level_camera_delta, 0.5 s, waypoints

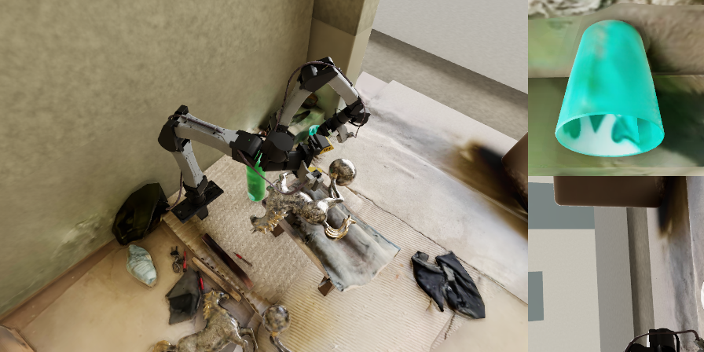R 178 695 578, 94 24 24, -21 97 -14, 92. L 305 1054 1069, -35 87 34, -70 0 -71, 94. Camera 1197, 0 80 60, 100 0 0

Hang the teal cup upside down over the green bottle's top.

R499504500500500501501 L495503503501501502500
